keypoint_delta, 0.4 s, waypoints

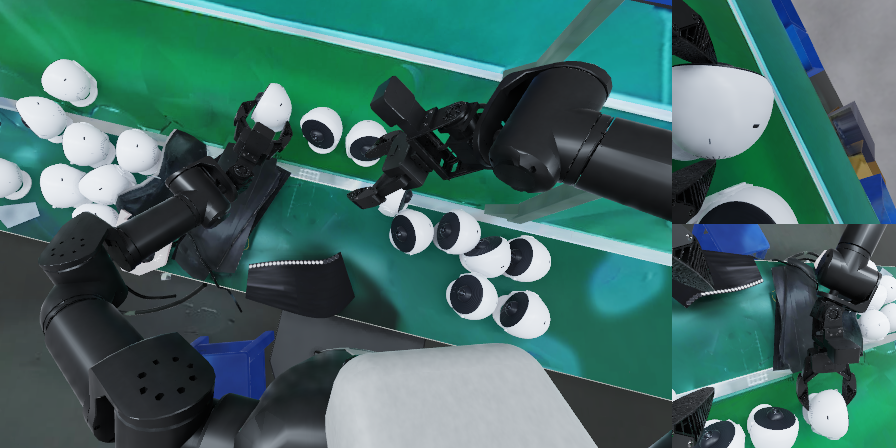R 30 629 203, -59 81 6, 39 22 90, 92. L -180 832 454, 24 37 90, 82 42 -39, 88. Camera 932, -1 99 17, 100 1 0

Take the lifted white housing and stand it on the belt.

R559570466490511550574525495 L500500500481490509519510491
